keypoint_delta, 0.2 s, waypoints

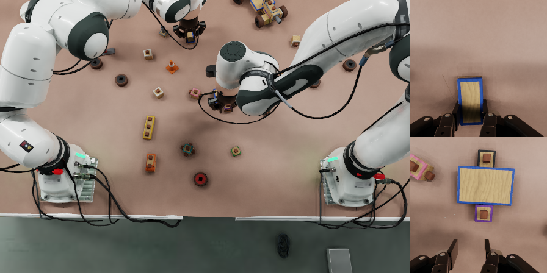R 76 1042 454, 1 100 -4, 98 0 19, 41. L -67 1113 819, 0 100 0, 99 -1 16, 31. Camera 1123, 0 95 31, 100 0 0

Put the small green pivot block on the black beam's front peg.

R533476413474500495522500521 L500500500469500495531500505
